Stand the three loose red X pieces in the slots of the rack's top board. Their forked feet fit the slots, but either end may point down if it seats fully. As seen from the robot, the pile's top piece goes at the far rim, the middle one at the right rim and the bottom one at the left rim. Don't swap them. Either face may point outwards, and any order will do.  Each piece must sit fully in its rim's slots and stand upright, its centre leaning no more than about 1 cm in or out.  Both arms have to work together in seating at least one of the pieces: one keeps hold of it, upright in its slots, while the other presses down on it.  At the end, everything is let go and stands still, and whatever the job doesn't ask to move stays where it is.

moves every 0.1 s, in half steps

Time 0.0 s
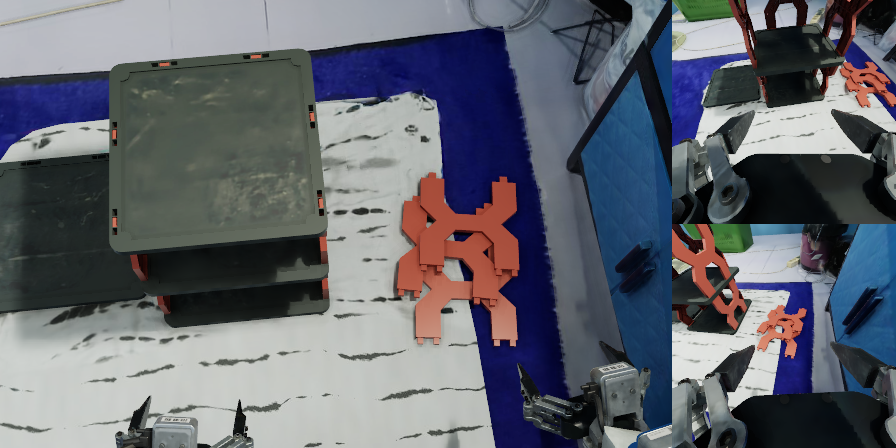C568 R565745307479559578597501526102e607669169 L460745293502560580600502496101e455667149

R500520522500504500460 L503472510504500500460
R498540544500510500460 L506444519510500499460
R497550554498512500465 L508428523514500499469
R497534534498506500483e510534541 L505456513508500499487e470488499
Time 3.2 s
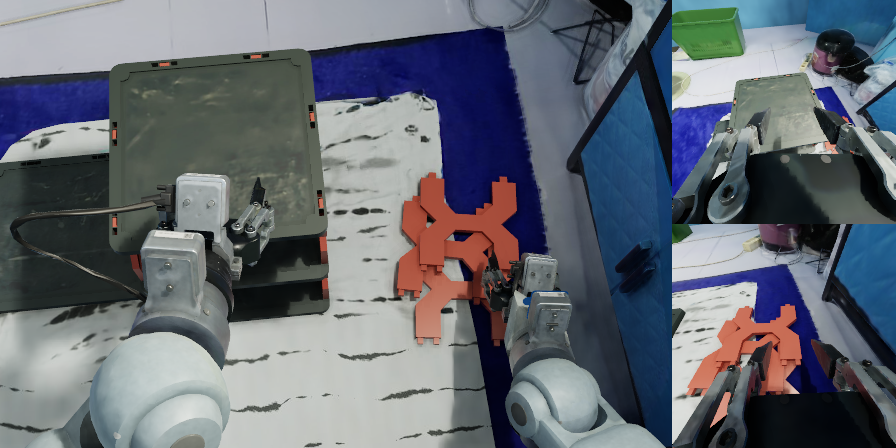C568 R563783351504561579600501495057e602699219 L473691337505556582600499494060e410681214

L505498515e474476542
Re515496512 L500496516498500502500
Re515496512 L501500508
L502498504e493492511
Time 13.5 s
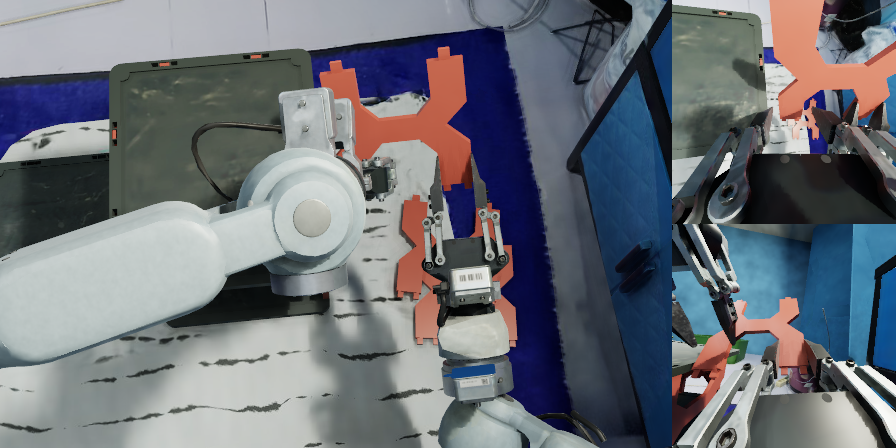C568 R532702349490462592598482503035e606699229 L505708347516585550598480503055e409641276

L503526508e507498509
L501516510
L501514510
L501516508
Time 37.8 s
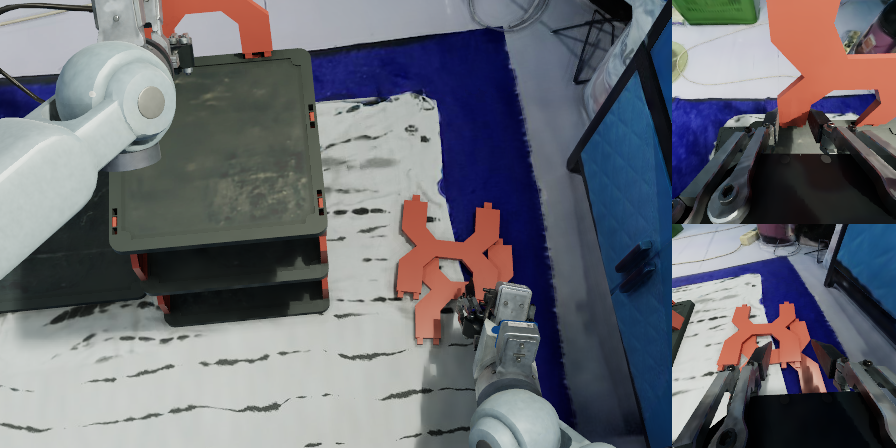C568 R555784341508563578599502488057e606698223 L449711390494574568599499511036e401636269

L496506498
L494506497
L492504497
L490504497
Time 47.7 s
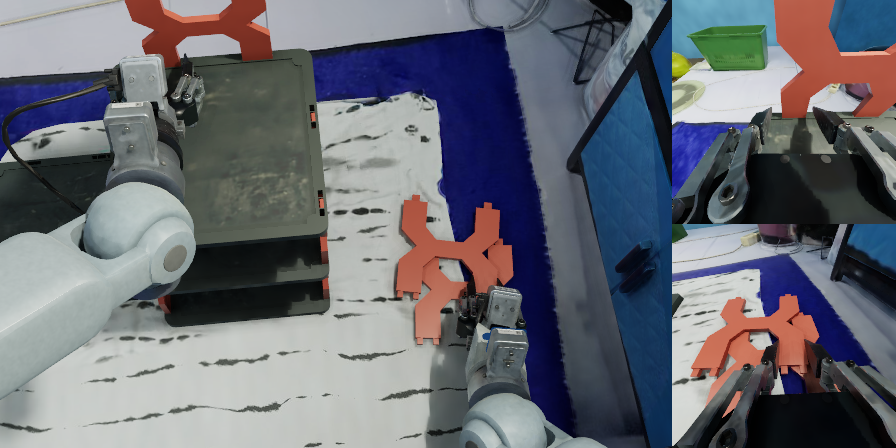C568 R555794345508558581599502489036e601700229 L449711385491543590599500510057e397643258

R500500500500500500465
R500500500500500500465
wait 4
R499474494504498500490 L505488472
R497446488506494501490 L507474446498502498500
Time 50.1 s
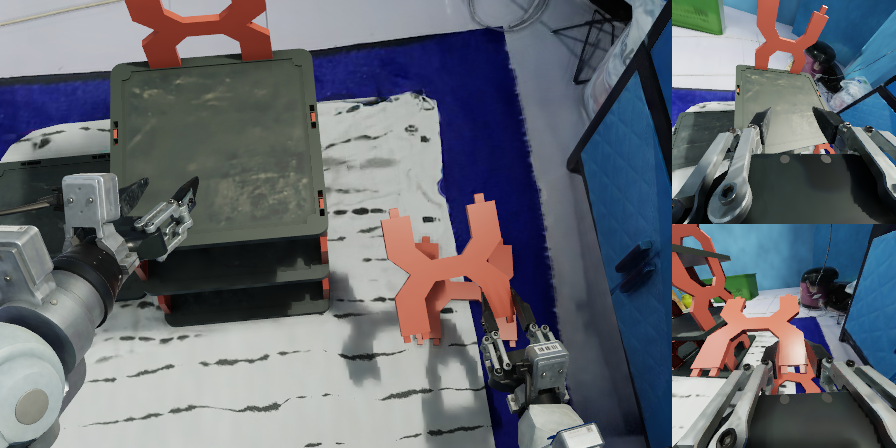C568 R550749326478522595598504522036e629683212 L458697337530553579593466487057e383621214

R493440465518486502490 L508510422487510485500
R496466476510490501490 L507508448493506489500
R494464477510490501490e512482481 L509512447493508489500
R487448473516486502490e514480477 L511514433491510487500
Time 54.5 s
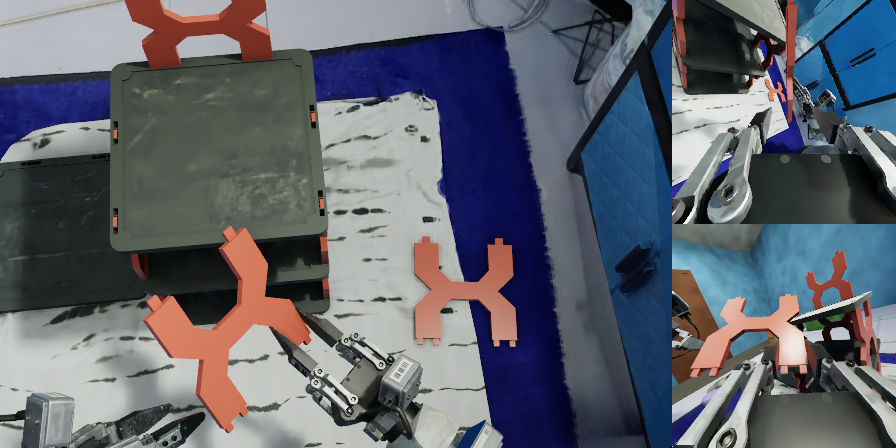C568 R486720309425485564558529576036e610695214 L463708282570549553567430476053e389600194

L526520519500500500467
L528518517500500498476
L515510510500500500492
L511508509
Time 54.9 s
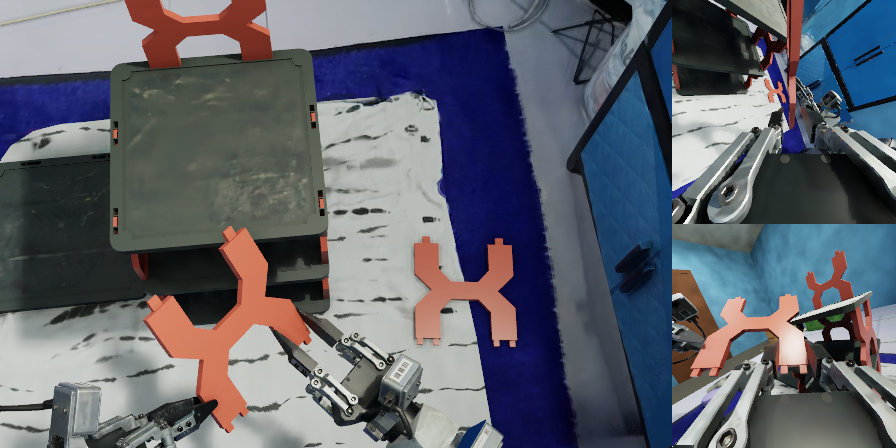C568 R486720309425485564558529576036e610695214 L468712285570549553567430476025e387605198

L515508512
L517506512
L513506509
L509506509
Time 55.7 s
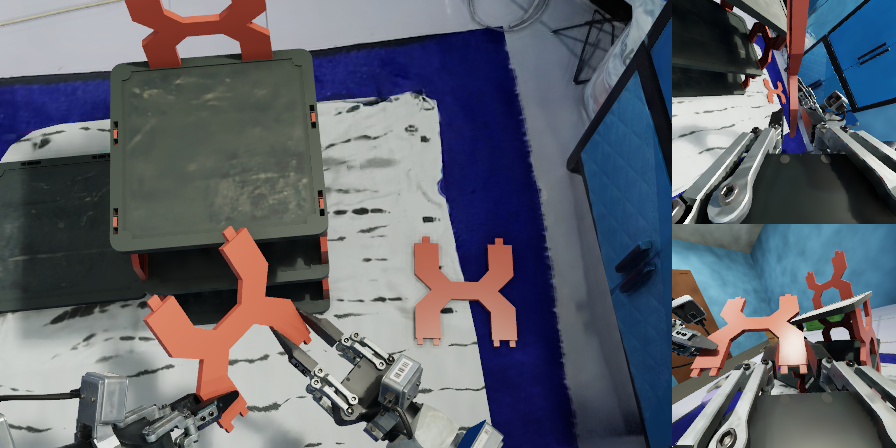C568 R486720309425485564558529576036e610695214 L472715288570549552567430475024e385610202

hold
hold
hold
hold
L500498502500498500476
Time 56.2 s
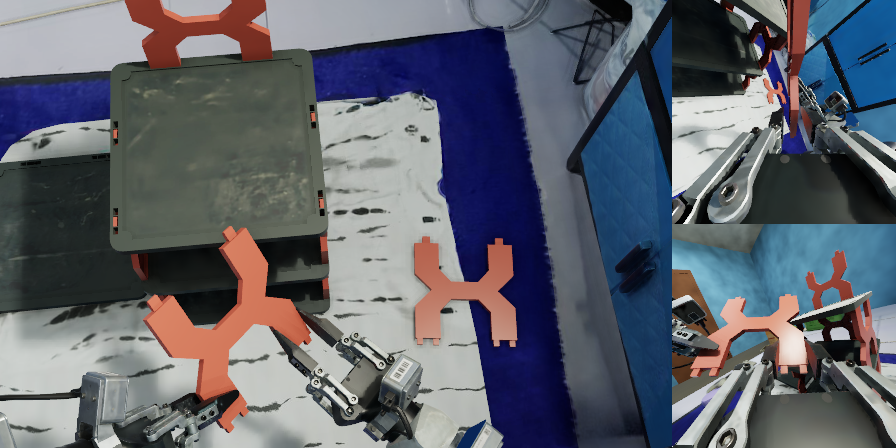C568 R486720309425485564558529576036e610695214 L472715288569549553567430476019e385610202

L502500502500498500476
L504498500500500500486
L502500500500500500495
L502498500500500500495
L502498500500500500495
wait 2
R500498500500500500523
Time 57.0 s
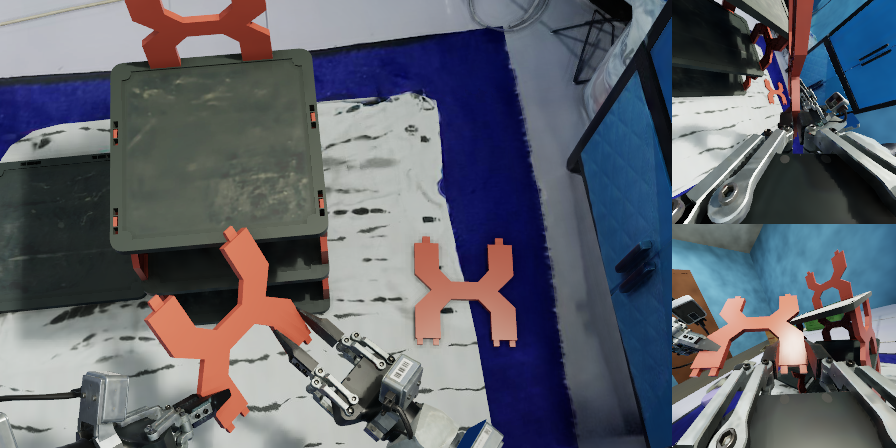C568 R486721309425485564558529576036e610695214 L472715288569549553568430476006e385610202

R500498500500500500523
R500498500500500500520
R500502500500500500507
hold
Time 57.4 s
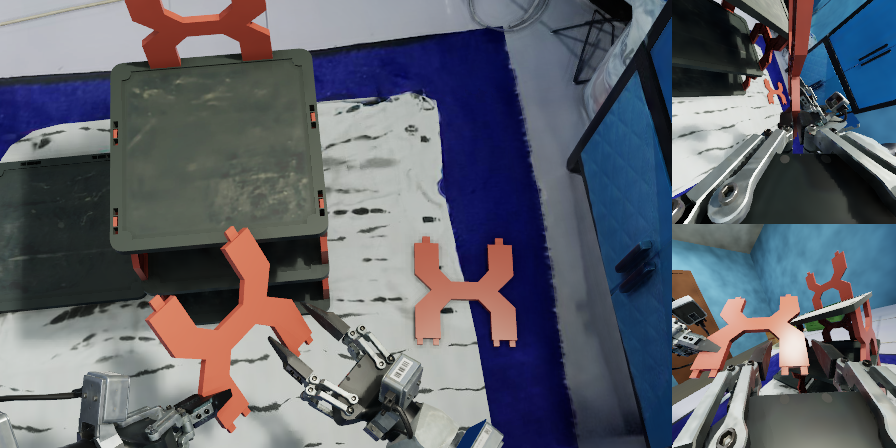C568 R486720309425484564558529576057e610695214 L473715288569549553568430476006e385610202

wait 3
R502502498
R505502494
R531506491502502498500 L505472509504492502494
R556510488502502496500e526480466 L510444517507486507494
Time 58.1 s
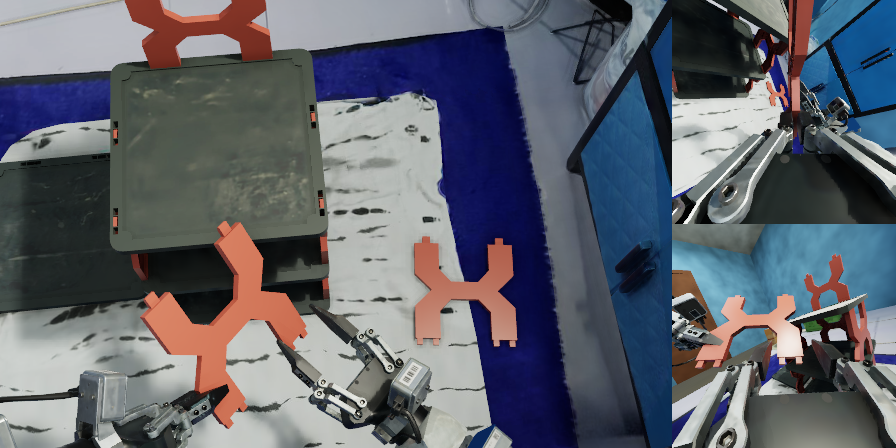C568 R490721308425484564559528576057e612694213 L472712290566550557570432478006e385608200

R567512489503502494500e528476461 L520426518511486507494
R570502503507506489500 L525434531513484507494
R571494515512508483500 L528448541513482507494
R564488519512510485500 L530456539513484507494
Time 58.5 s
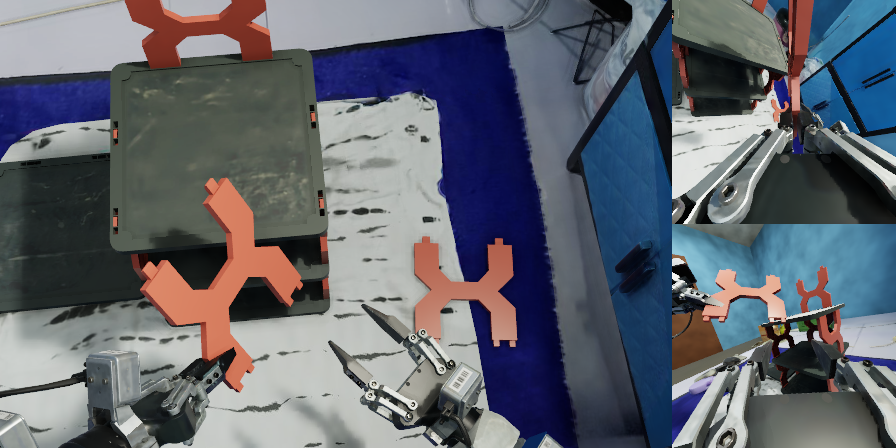C568 R504722309426487566564518575057e619689207 L475701297553549569578439483006e386606198

R560484522512510485500e517478470 L532468545513484507494
R560480526510510485500e513478467 L532476558513482507494
R559480530510510485500 L533480554511484507494
R549474537503512488500 L533484556511484507494
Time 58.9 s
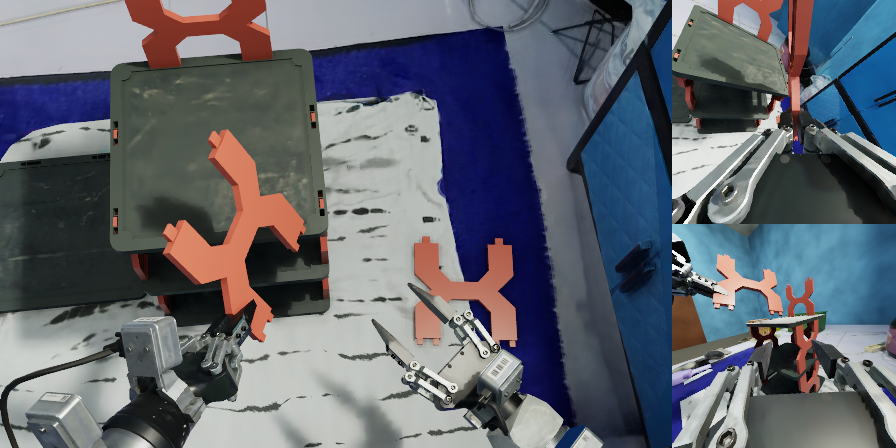C568 R516719315430491571571506571057e623685203 L480697308539546580584447489006e384618208

R542468546497514492500 L530488563513482507494
R534460544497512494500 L532490562513484507494
R527458547494512497500 L528496561511484507494
R519456552490512501500e494502495 L525498567513482507494e530606579
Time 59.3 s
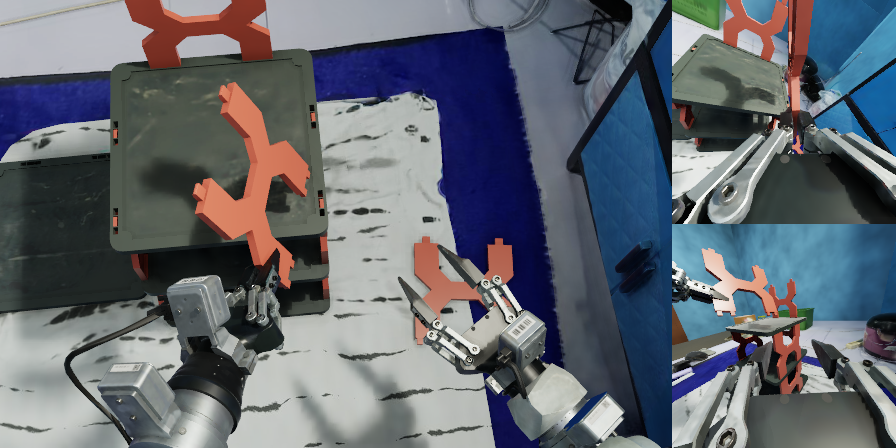C568 R522712325437498577577506563057e625683203 L485695321526540588588453496006e386637227

R515454552488512501500e490506497 L525498567513482509494e541608574
R509466531494508501500 L524508565509482509494
R503482508 L524510563511482509494
L520510558511484507494
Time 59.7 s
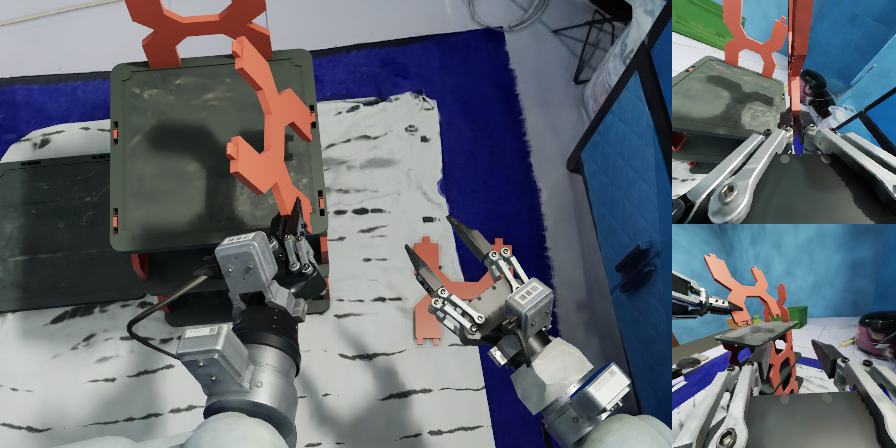C568 R524707330440500580580509560057e624683202 L490696335511533594591459504006e395656241

L514510540506490505494
L506520525504492504494e529542511
L506524519504494502494e526540501
L505534513500496502494
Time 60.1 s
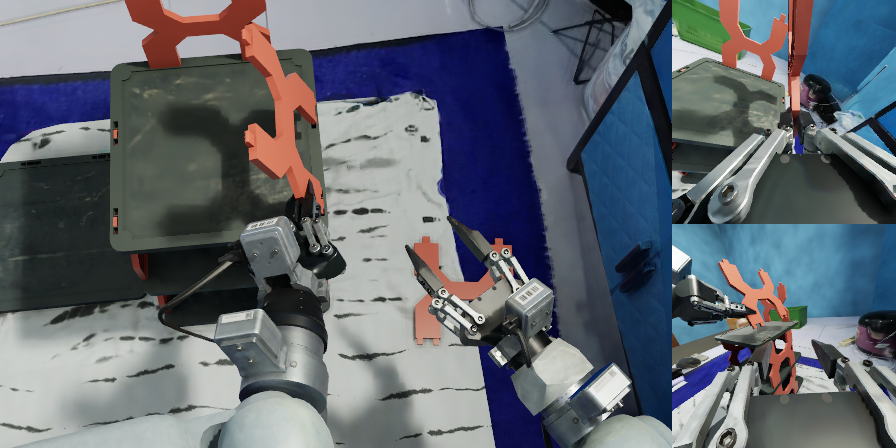C568 R524707330440500580580509560057e624683202 L492699340506531595592461507006e402664246

L501524510502496502494
L501518508
L503520506
L503518506502498502494e513522491
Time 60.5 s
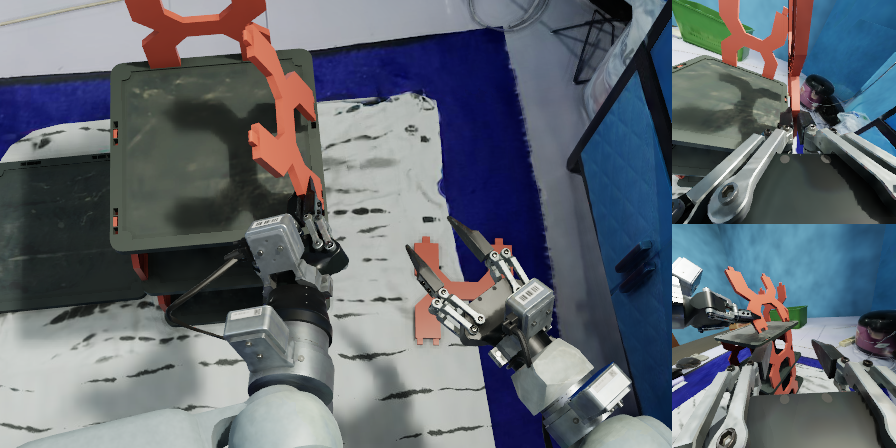C568 R524707330440500580580509560057e624683202 L493702342504529596592462508006e404667246

L504518504e515526489
L504520502
L502512504500498500494
L502504502
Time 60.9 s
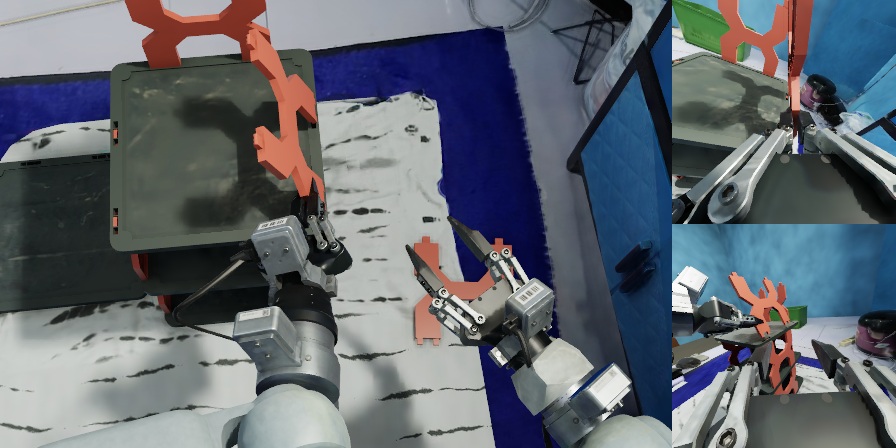C568 R524707330440500580580509560057e624683202 L493705343503529596592462509006e406670245

hold
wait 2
L500508496
L503512492498500498494
L503512494
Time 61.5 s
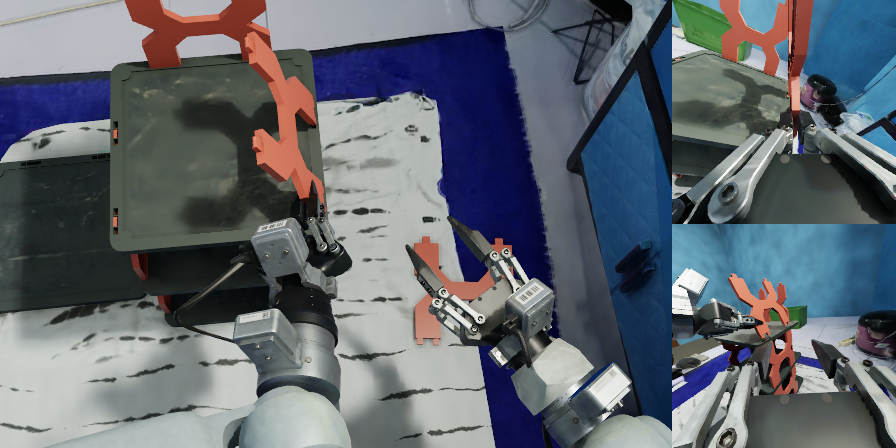C568 R524707330440500580580509560057e624683202 L493706343502529596592462510006e406670245

L502510496
L502512496
L502512498e504512484
L502508500e504512484
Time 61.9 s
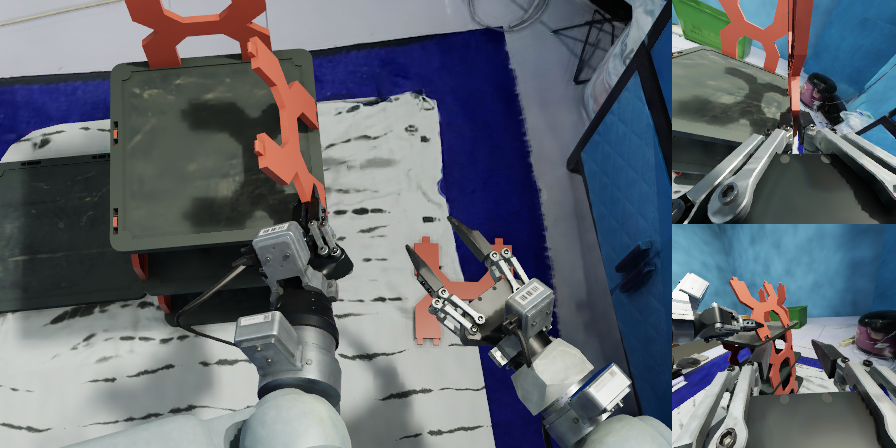C568 R524707330440500580580509560057e624683202 L493707342503530595592461510006e406671244

L498504502
L500504504
L500504504
L500504504
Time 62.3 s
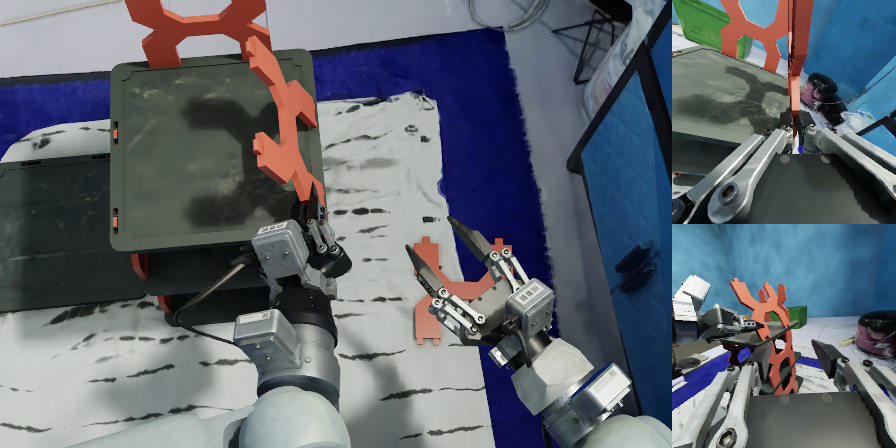C568 R524707330440500580580509560057e624683202 L493708343502530595592461510006e407672243

L500502500
L500502496
L501502492
L501502490
L500504496
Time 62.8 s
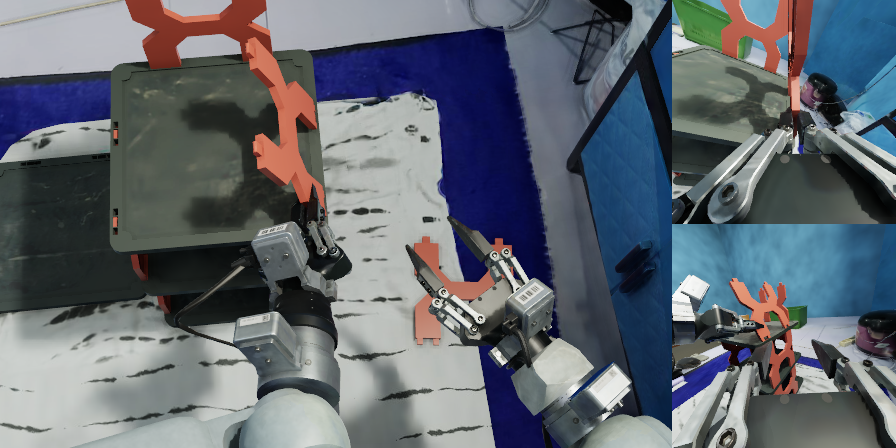C568 R524707330440500580580509560057e624683202 L493708342502529596592461510006e407672243

L502504502500500502494e503508492
L502504502e503508492
hold
L500504498
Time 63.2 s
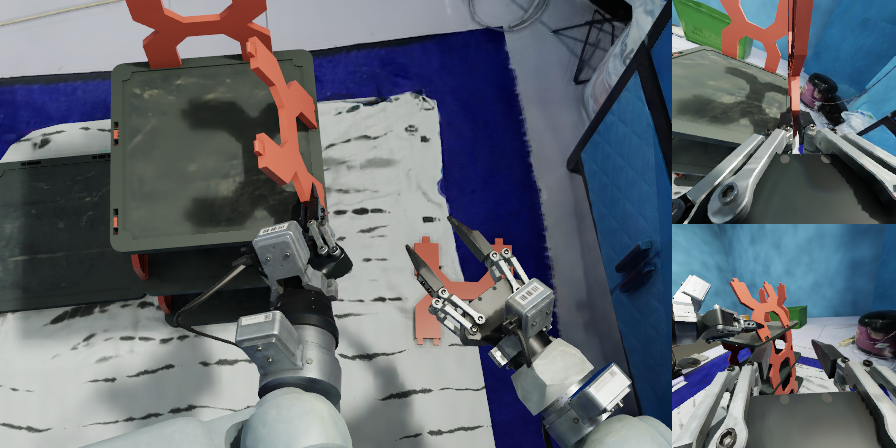C568 R524707330440500580580509560057e624683202 L493708343502529596592462510006e407673242

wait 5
L500504498498500504494
L502504496497502506494
L504504496497502512494
L506504497498500518494
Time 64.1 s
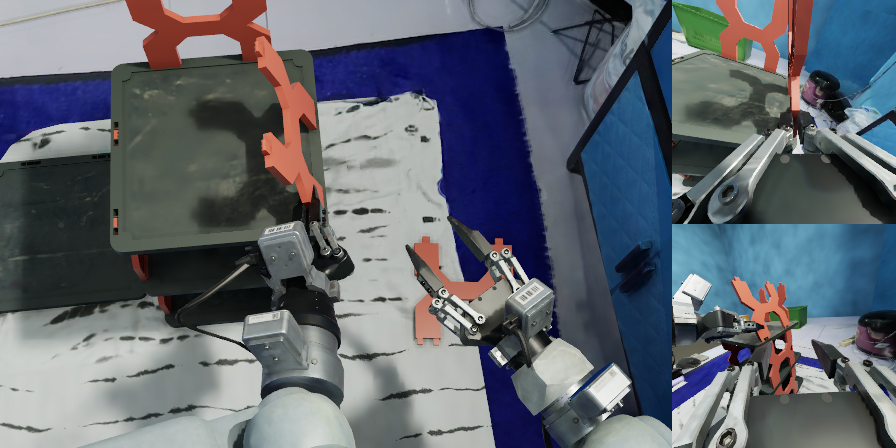C568 R524707330440500580580509560057e624683202 L493708342501530595594468509006e408673243

L508502499498500520494
L508502501498500522495
L508502503498500522495e524524500
L508502503498500522494e525528492
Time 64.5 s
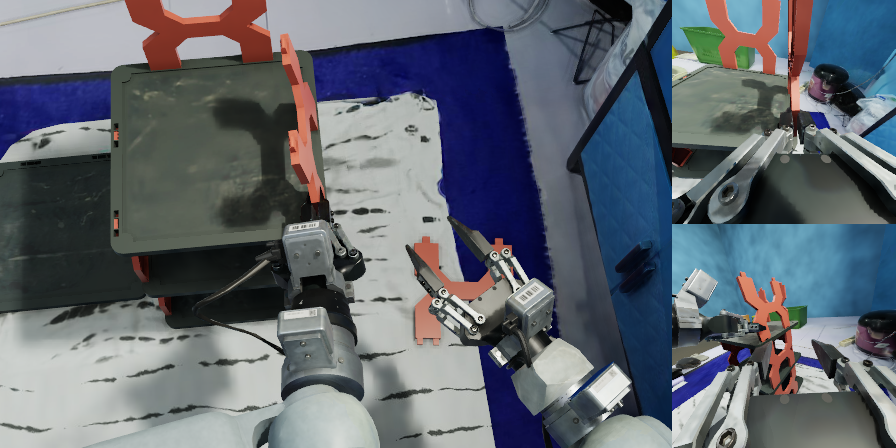C568 R524707330440500580580509560057e624683202 L495709342496532595598485510006e412676245

L506500501498500520494
L506498501498500518494
L506498503499500514494
L506498503499500510494e520524484
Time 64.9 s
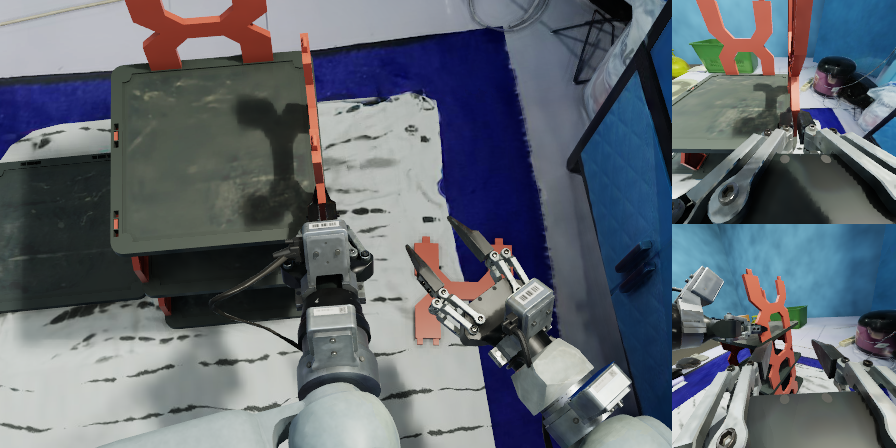C568 R524707330440500580580509560057e624683202 L496709342492532594599497510006e416679246

L504498502e514522477
hold
hold
hold
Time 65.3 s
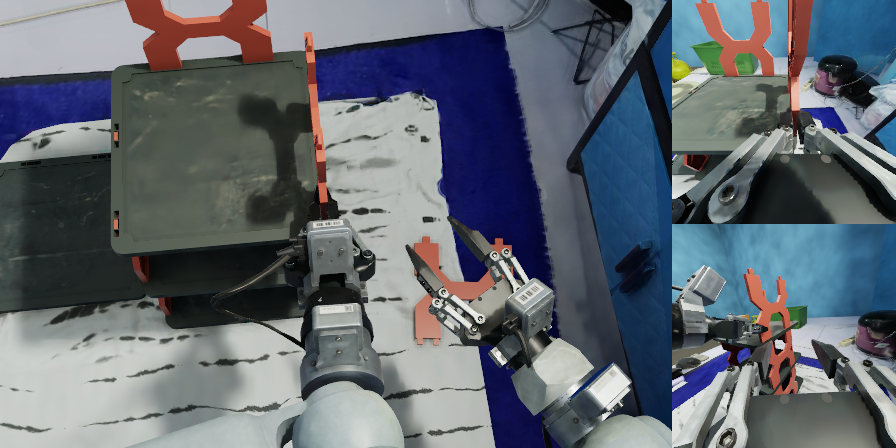C568 R524707330440500580580509560057e625683202 L496709343491533594600498510006e417682243

hold
R492460503498496502460
R485418507496494504460
R481388508497494506460
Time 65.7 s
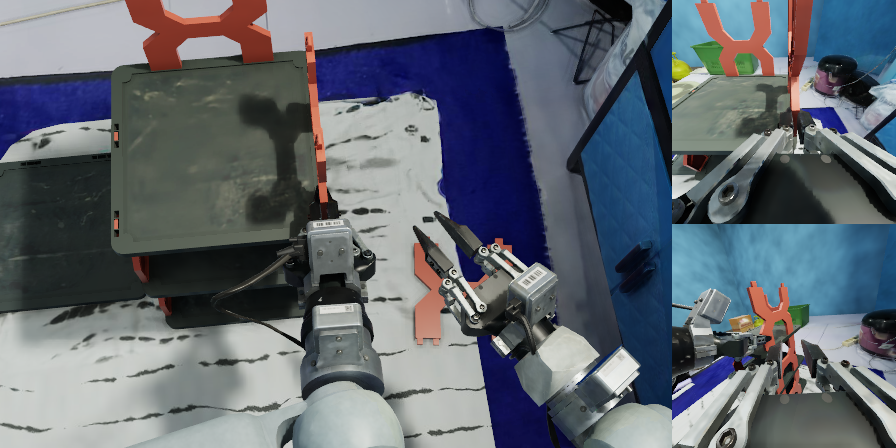C568 R522699331438503579578512561022e627682204 L496709343491533594600498510006e417682243

R479388508495494506472
R479390508495492506484
R479386510497492508500
R462402518495492508500
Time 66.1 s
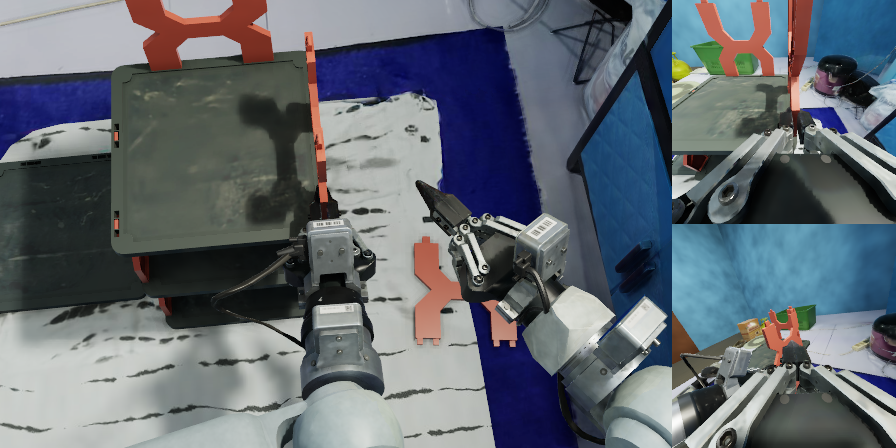C568 R518679333434505575575519564000e627683209 L496709343491533594600498510006e417682243

R443416524495492508500
R433450529495492506500e442554560
R435478528497494506500
R445498527496496504500
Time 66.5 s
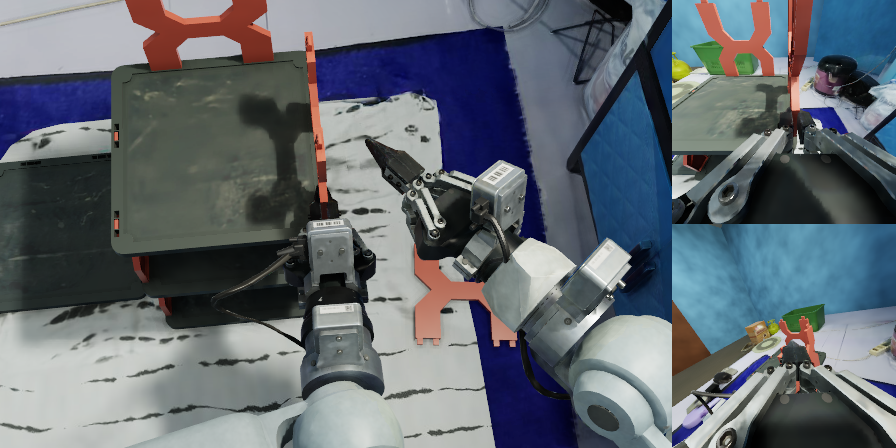C568 R505670338431504572571525566000e618692220 L496709343491533594600498510006e417682243

R466504517
R473502513498498502500
R471506513
R471506513498498502500
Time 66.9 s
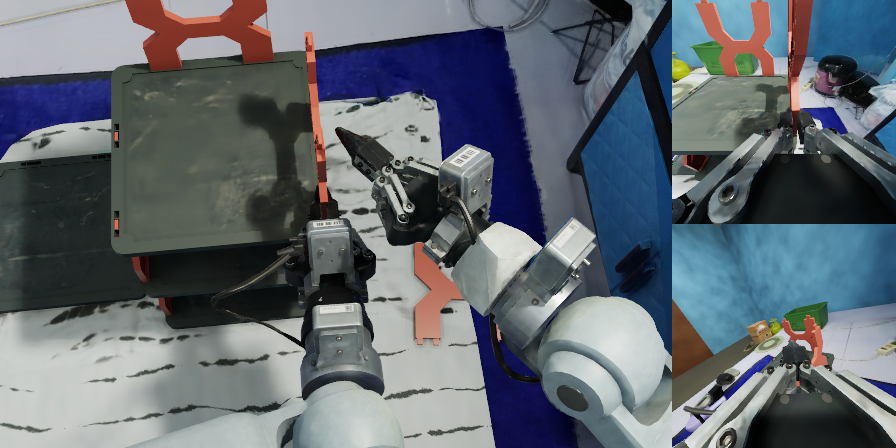C568 R499670341430505571569527567000e612696225 L496709343491533594600498510006e417682243

R477506512
R483504510
R485504509498498500500
R485504507
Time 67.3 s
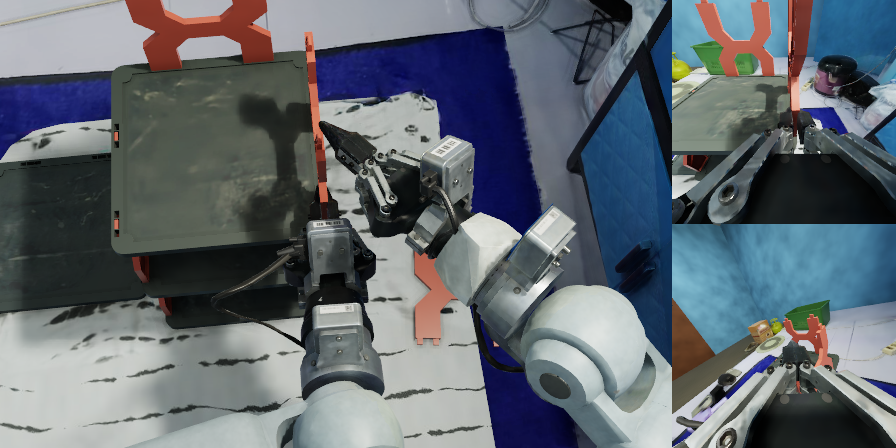C568 R496671343429505570569528567000e609697228 L496709343491533594600498510006e417682243

R485504507
R485504507
R489504507500498500500e502500518
R494502503e507498515
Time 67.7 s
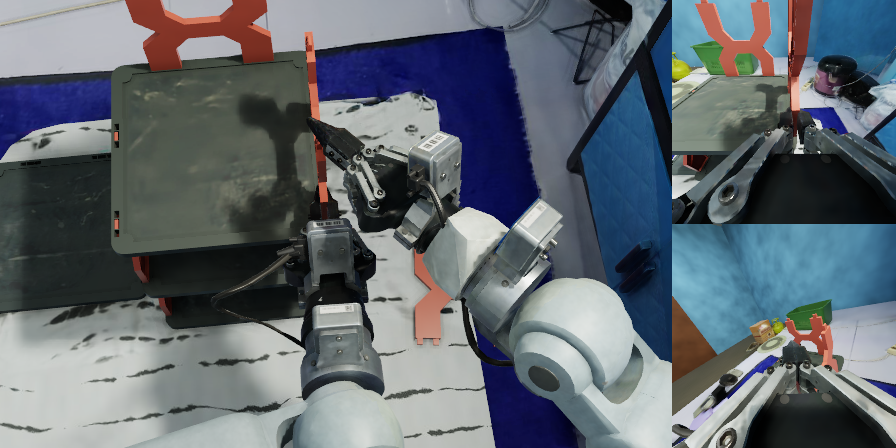C568 R493671344428505570568529568000e608698231 L496709343491533594600498510006e417682243

R498504502
hold
hold
hold
R500508502
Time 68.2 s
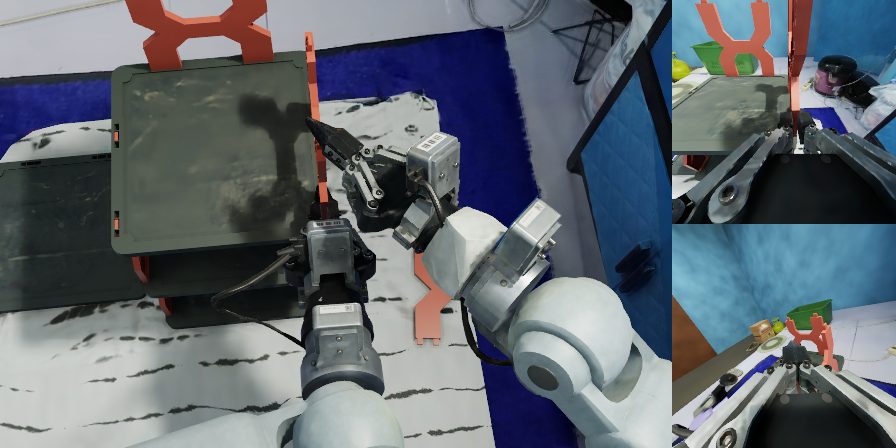C568 R493671344428505570568529568000e608698231 L496709343491533594600498510006e417682243

R502516502
R500520500
R500520498
R498516498
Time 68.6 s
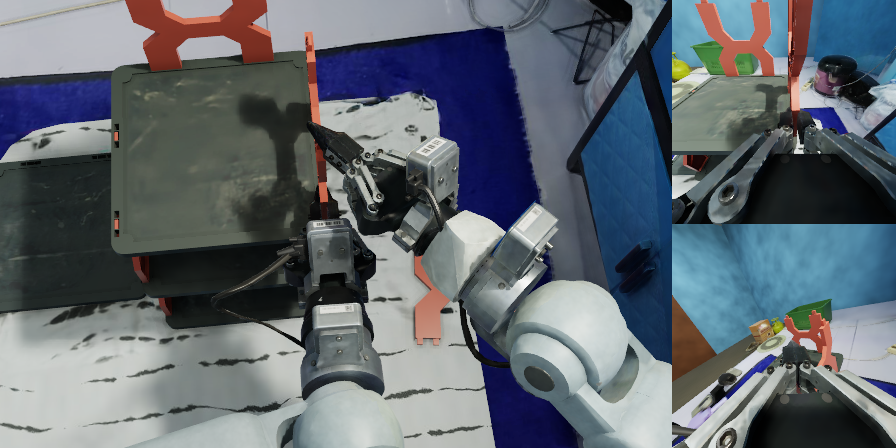C568 R493674344428505570568529568000e609698230 L496709343491533594600498510006e417682243

R500514498
R498516498
R498518498
R498522498
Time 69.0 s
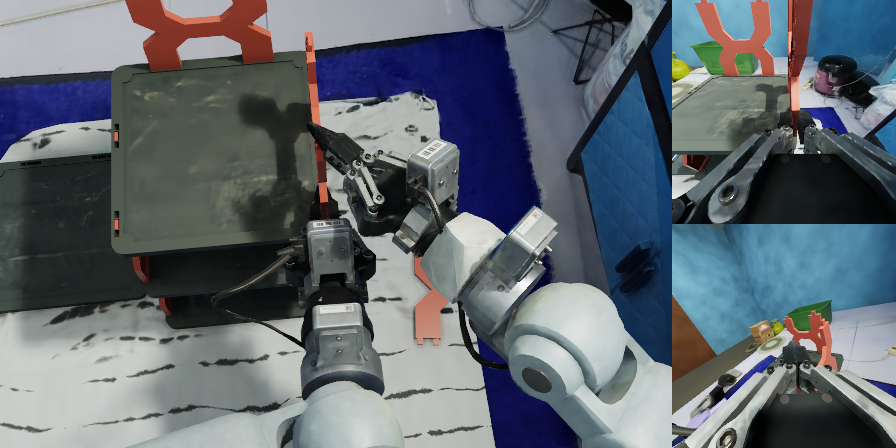C568 R493674344428503570568528568000e609698230 L496709343491533594600498510006e417682243

R498526498
R498528498
R500530498
R500530498494500497500
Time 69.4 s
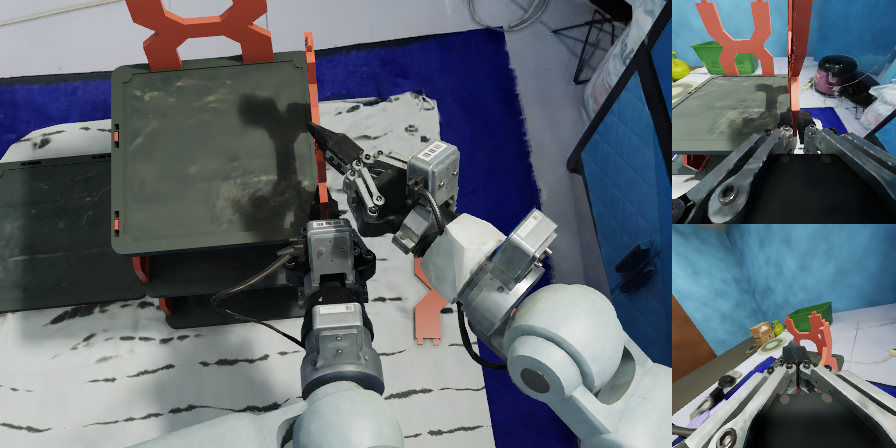C568 R493674344428502570567528568000e609697229 L496709343491533594599498510006e417682243

R500530498494500495500
R500530498494500495500
R500530498494500495500
R500530498494500495500
R500530498494500495500
R500530498494500495500
R500530498494500495500
R500530498494500495500
R500530498494500495500
R519508492497502494500 L500498500500500500527
R540486486499506492500 L500498500500500500527
R535480488500504496500 L498502500500500500521
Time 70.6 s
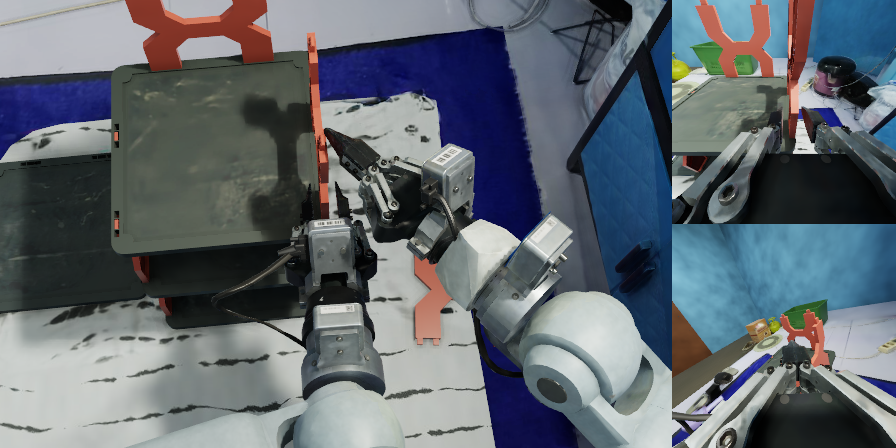C568 R498674343430505571570527566000e612696227 L497708343492532594600498509029e417682243

R542482482504506498500 L496506500500500502506e509516473
R561498478505508494500 L496506500e511520467
R563502476505508494500 L494514495
R565500478507510495500 L494510497
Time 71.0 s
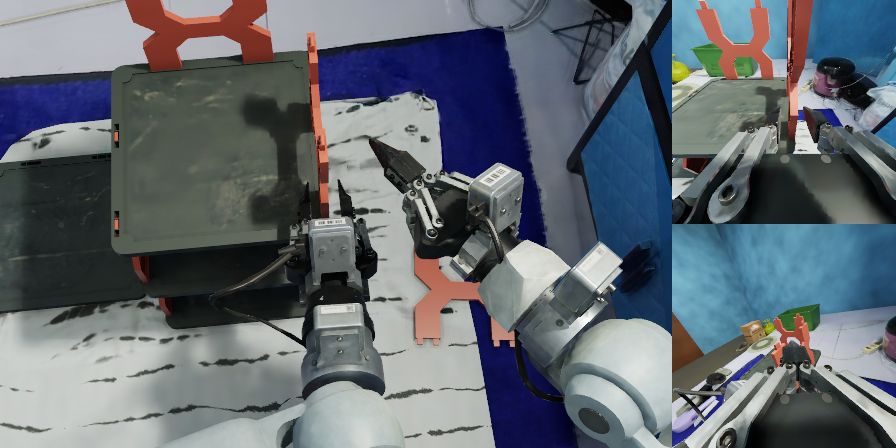C568 R509673339435505575574522563000e620691219 L497708343492531595600498509031e419684239

R565504478507510495500 L496510498
R561506478505508494500 L496510498e510514477
R538504486502506496500 L496510498e513518471
R529502489502504496500 L494514495
